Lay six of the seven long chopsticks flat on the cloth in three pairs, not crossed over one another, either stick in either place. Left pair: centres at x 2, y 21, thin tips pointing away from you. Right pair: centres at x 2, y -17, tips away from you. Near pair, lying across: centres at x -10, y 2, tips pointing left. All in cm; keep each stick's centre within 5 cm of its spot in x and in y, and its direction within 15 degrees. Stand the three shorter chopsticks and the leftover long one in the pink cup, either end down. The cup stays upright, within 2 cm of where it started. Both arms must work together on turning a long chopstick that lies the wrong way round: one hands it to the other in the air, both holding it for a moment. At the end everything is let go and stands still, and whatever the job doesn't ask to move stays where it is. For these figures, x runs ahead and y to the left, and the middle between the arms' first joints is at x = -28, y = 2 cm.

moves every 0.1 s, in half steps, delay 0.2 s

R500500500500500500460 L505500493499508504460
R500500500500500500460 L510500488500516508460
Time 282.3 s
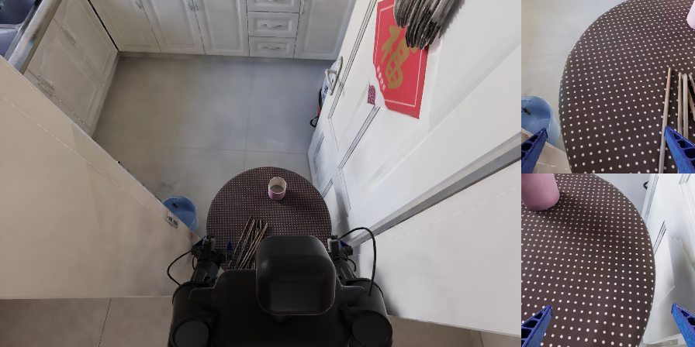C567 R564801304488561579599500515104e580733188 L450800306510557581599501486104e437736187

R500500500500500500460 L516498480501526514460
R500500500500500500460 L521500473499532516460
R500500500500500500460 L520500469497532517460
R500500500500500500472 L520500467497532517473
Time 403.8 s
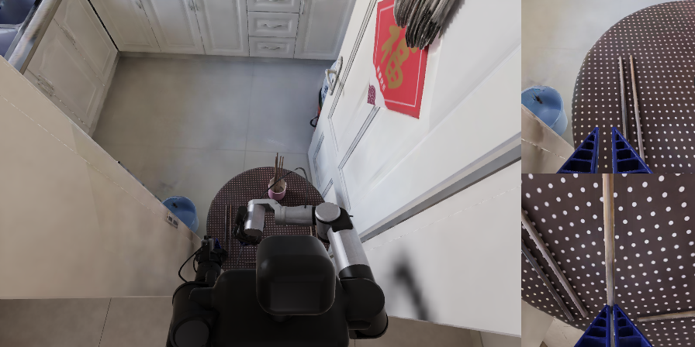C567 R477817301480597488595516473005e552727304 L448797305498557582600500502013e437736186

R526502497500466500496
R523502495500466502496
R523502495498466500496
R525502495498466500496
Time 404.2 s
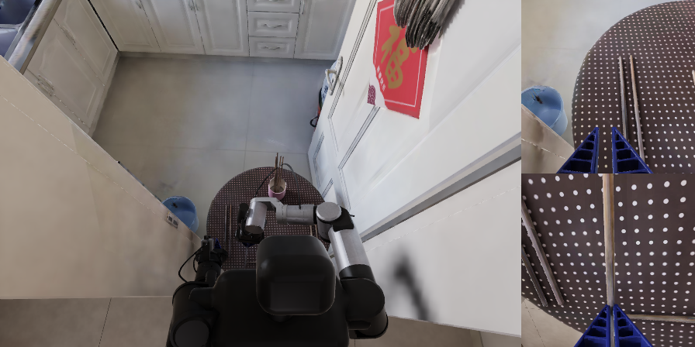C567 R481817299482597482598518498005e553726304 L448797305498557582600500502013e437736186

R523502493500466502496
R525502493500466500496
R525502493498464500496
R523502495498464500496
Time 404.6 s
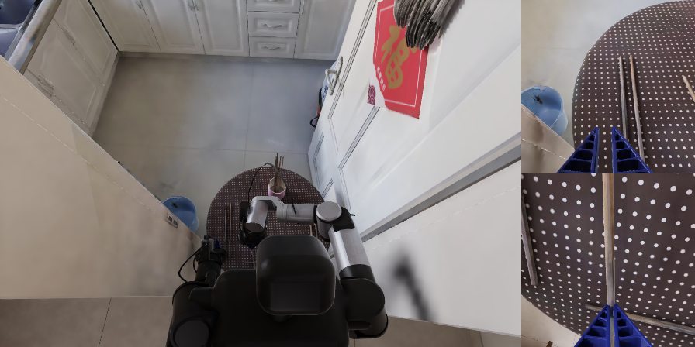C567 R487818297487597477595518524005e553726305 L448797305498557582600500502013e437736186

R525502493500466500496
R525502493500466502496
R525502491498464502496
R525502493498466500496
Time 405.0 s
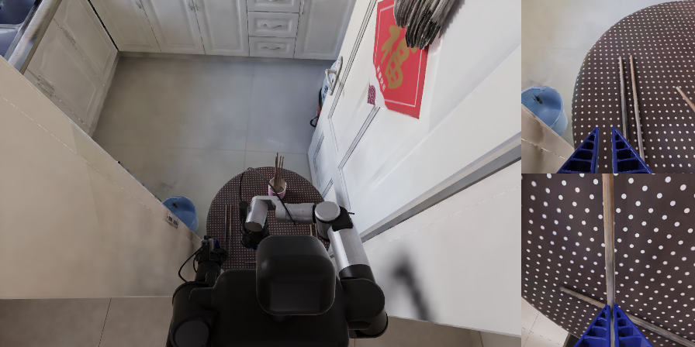C567 R491818296493596474585520549005e552725305 L448797305498557582600500502013e437736186

R523500493500466500496
R525500493500464500496
R525502491498464502496
R523502491498464502496
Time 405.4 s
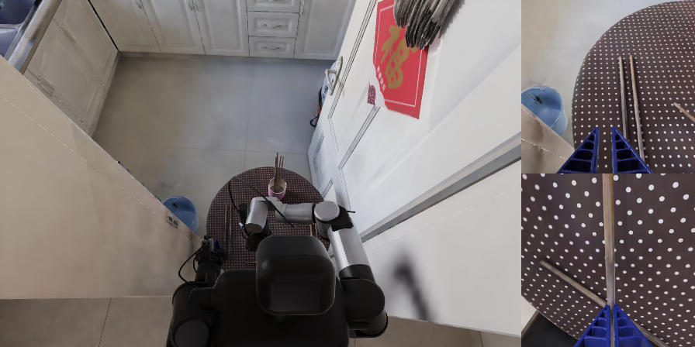C567 R497818294499596472569521569005e552725305 L448797305498557582600500502013e437736186

R525502493500464500496e495488505
R525502495500464500496
R523500493498464502496
R525500491498464500496
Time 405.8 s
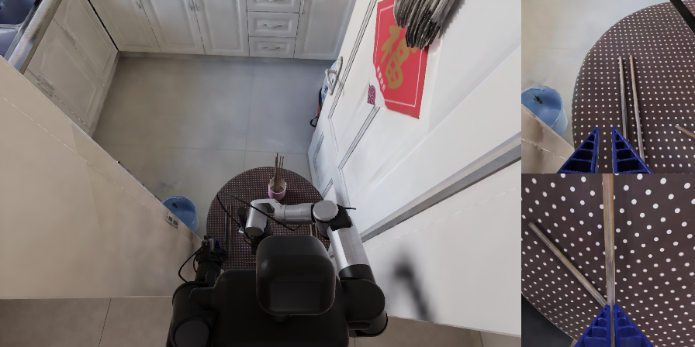C567 R502819292506596472548522585005e551724305 L448797305498557582600500502013e437736186

R525502493500464500496
R525502493500464502496
R525504493498464502496
R525506495500464500496
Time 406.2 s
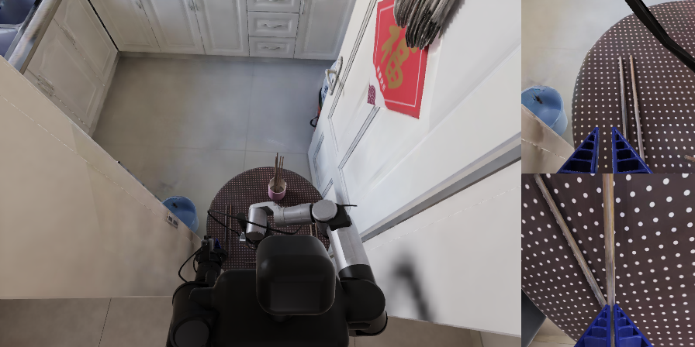C567 R506819291511596473527523593005e551723306 L448797305498557582600500502013e437736186

R523518495500468500496
R519530494498470500496
R511536496500484500496
R503538497
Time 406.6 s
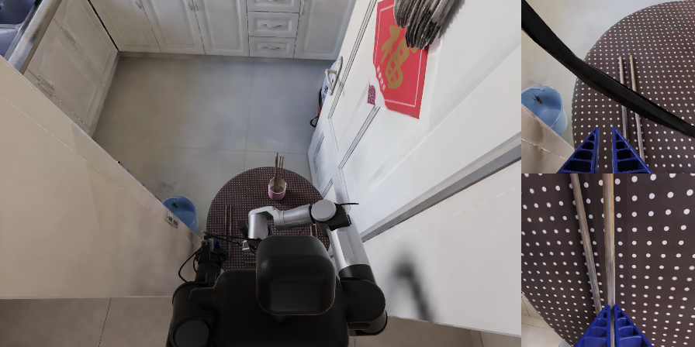C567 R511822289517595476500524597005e551723305 L448797305498557582600500502013e437736186

R502524500500500500514
R502508500500500500509
R500502502500500500505
hold
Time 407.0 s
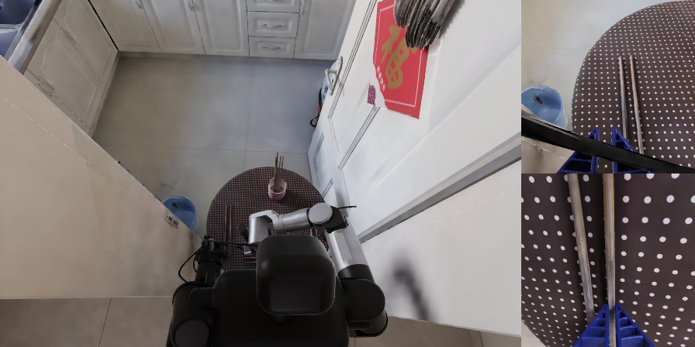C567 R512827289518596477498524597014e550726304 L448797305498557582600500502013e437736186

hold
hold
R500488500
R500476500
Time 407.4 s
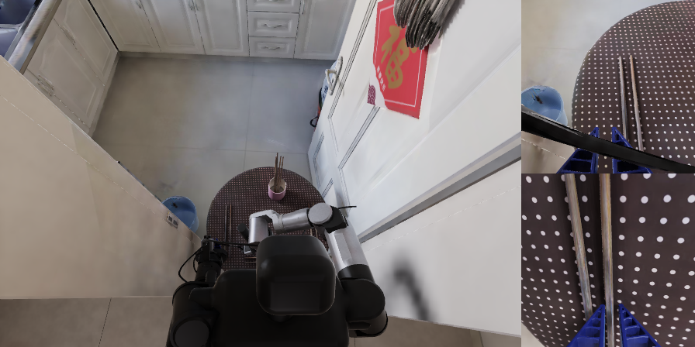C567 R512827289518596477498524597014e550725304 L448797305498557582600500502013e437736186

R498456500
R498444500
R496438501500500502540
R496438501500500502540e517474513
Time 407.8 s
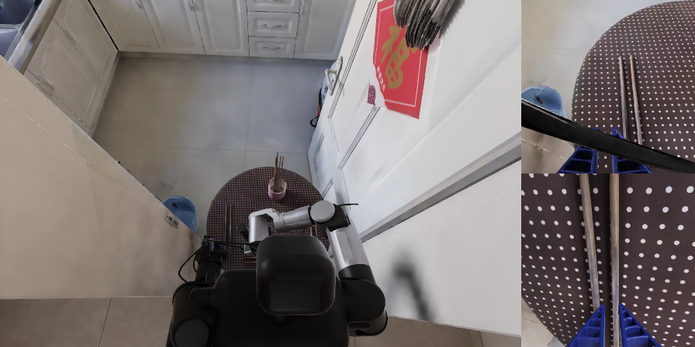C567 R512819289518595476499524597014e551722306 L448797305498557582600500502013e437736186

R498462502500500502540
R498488500500500502527
R500498500500500500514
hold
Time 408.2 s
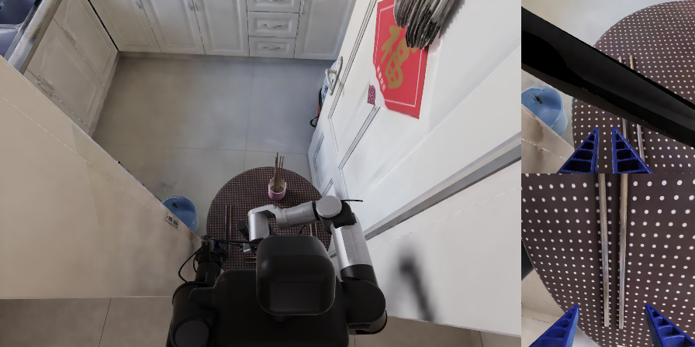C567 R512812289518596476498524597068e554718308 L448797305498557582600500502013e437736186

hold
hold
L500500500500500500540
L500500500500500500540
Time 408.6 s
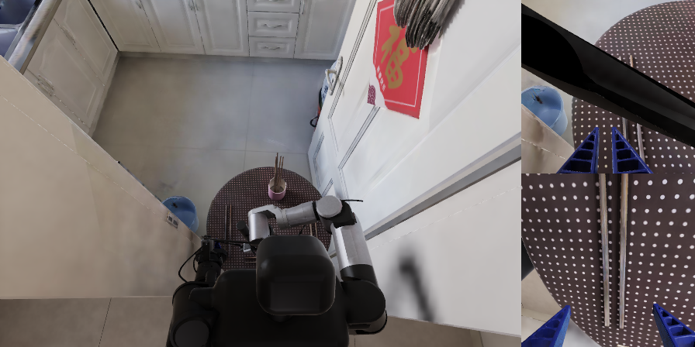C567 R512812289518596476498524597072e554718308 L448797305498557582600500502013e437736186

L500500500500500500540
L500500500500500500526
L500500500500500500513
hold
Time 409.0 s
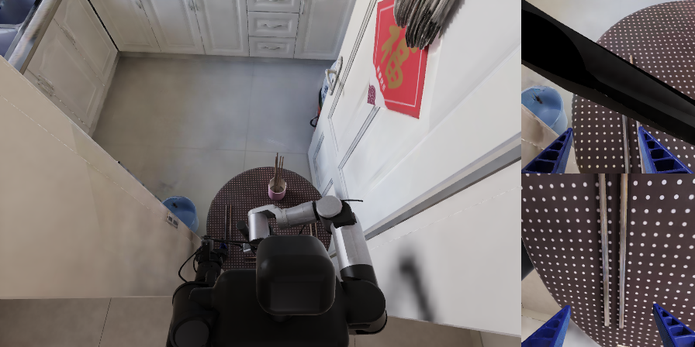C567 R512812289518596477498524597072e554718308 L448797305498557582600500502068e437736186

hold
hold
hold
hold
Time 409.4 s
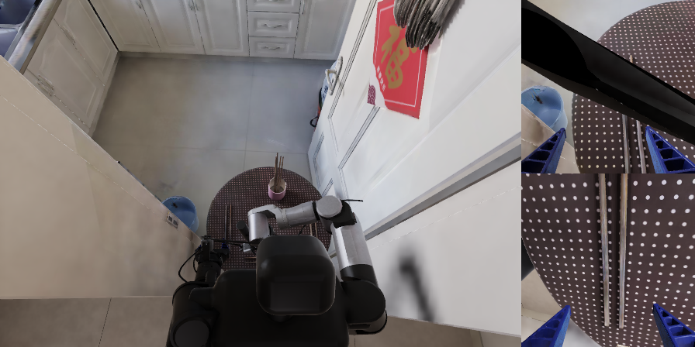C567 R512812289518596477498524597072e554718308 L448797305498557582600500502071e437736186

hold
hold
hold
hold
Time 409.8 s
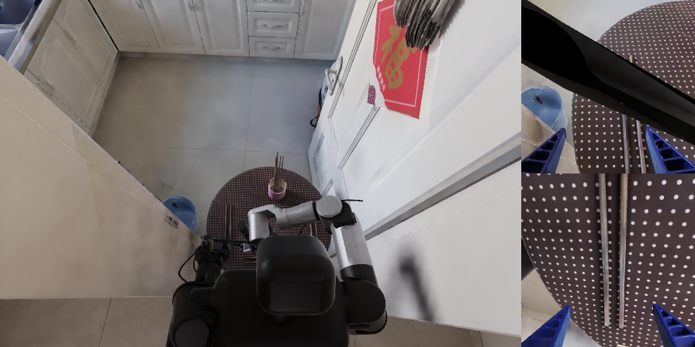C567 R512812289518596477498524597072e554718308 L448797305498557582600500502071e437736186

hold
hold
hold
hold
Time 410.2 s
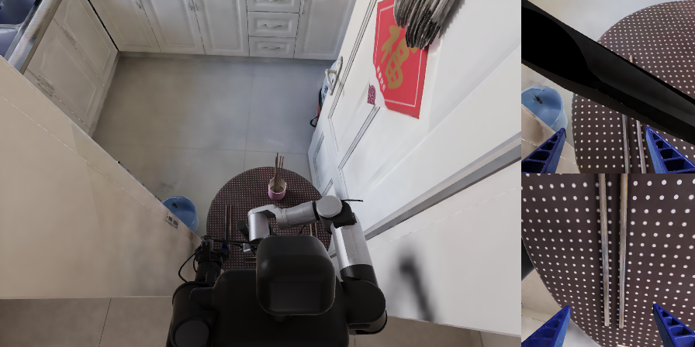C567 R512812289518596477498524597072e554718308 L448797305498557582600500502071e437736186

hold
hold
hold
hold
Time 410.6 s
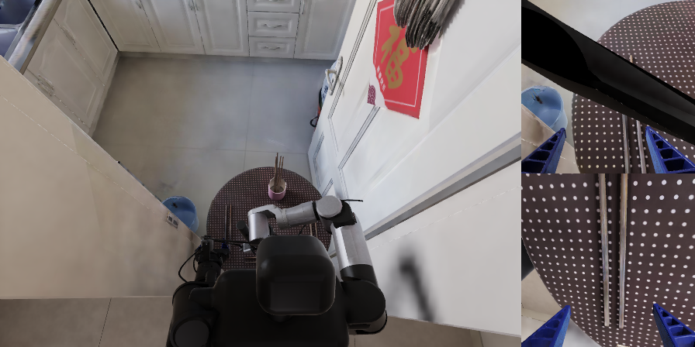C567 R512812289518596477498524597072e554718308 L448797305498557582600500502071e437736186

done
